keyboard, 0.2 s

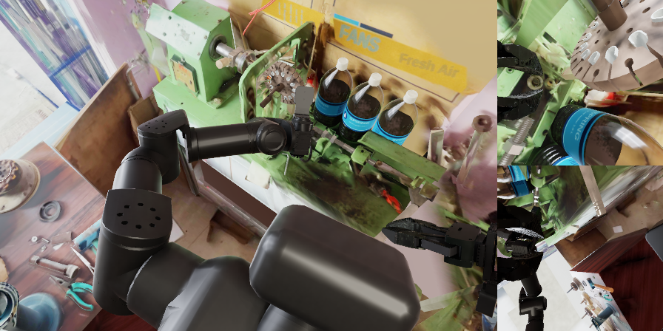R 309 705 244, -72 54 43, -69 -49 -54, 26. L 153 872 643, 10 72 69, 99 0 -14, 26. Camera 1067, 0 87 49, 100 0 0

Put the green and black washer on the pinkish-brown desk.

L> f1 x8
